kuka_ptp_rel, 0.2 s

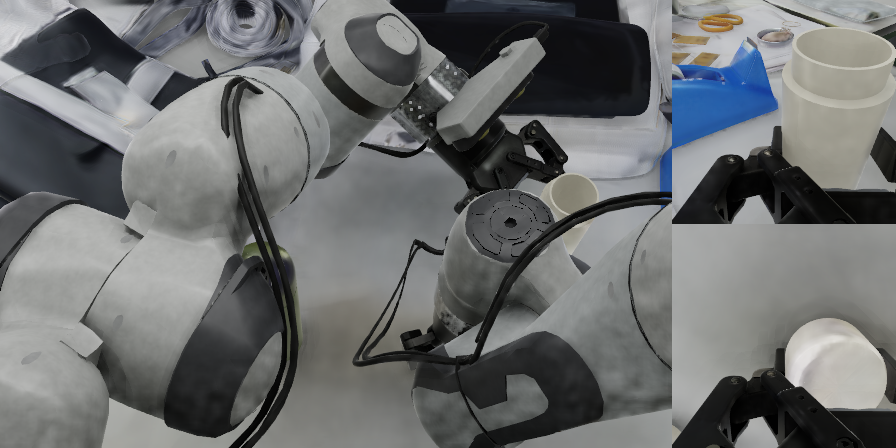R joints 26 10 -2 -158 -4 168 12, 346 -143 11, 0 0 -100, -25 97 0, 65. L joints -31 62 0 -66 -67 94 -52, 461 -258 95, -65 -68 -34, -72 69 0, 66. Camera 73 12 956, 42 -3 -91, -6 -100 0

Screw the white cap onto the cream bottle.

R: PTP_REL {A1 -0.05, A2 -1.09, A3 0.02, A4 -0.10, A5 0.09, A6 -1.02, A7 -0.08}
R: GRIP(25.2)
L: PTP_REL {A1 0.04, A2 -0.03, A3 -0.12, A4 -0.03, A5 0.06, A6 0.16, A7 0.06}
L: GRIP(24.7)
